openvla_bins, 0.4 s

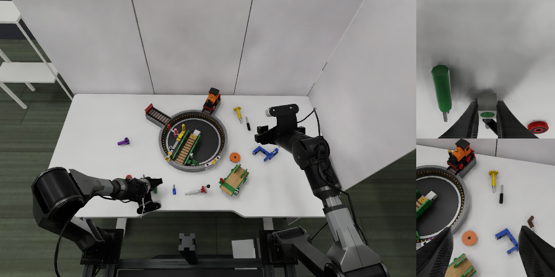R 191 -32 744, -19 -27 94, 98 -16 15, 59. L -249 185 949, -15 12 98, -95 26 -18, 15. Camera 939, 3 -51 -86

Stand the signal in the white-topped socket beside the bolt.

128 128 128 128 128 128 153 135 116 110 130 141 89 0
